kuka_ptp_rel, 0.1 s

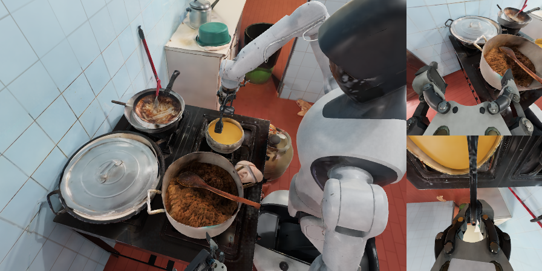R joints 57 -75 -73 -97 -9 -39 32, 458 -268 185, 14 -22 -97, 98 17 10, 14. L joints 96 -72 -147 -117 14 -49 -71, 356 445 269, 88 -38 -28, -39 -92 3, 121. Camera 271 562 988, 21 -58 -79, -94 -34 0

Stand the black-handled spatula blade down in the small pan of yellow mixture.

R: PTP_REL {A1 0.67, A2 0.36, A3 -0.23, A4 -1.32, A5 -0.06, A6 0.57, A7 0.04}
R: GRIP(0.0)
